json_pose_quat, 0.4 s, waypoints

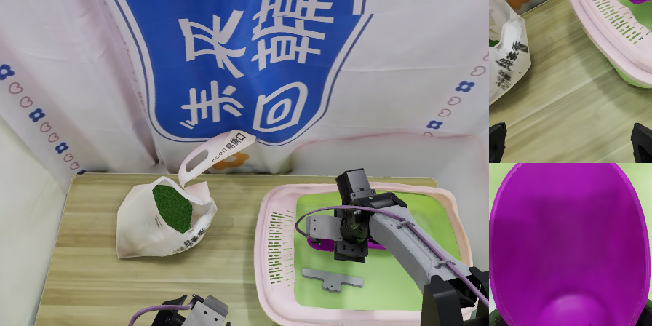R 331 -221 58, 5 2 -100, 100 -4 5, 66. L 135 76 194, 69 -22 -69, -43 -89 -14, 89. Camera 71 -5 943, 45 3 -89, 6 -100 0
{"right": {"position": [0.331, -0.221, 0.058], "rotation": [0.011, 0.722, 0.691, 0.027], "gripper": 0.066}, "left": {"position": [0.135, 0.076, 0.194], "rotation": [0.022, 0.888, -0.233, 0.396], "gripper": 0.089}}

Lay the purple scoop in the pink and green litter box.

{"right": {"position": [0.317, -0.224, 0.043], "rotation": [-0.003, 0.720, 0.694, 0.001], "gripper": 0.025}}
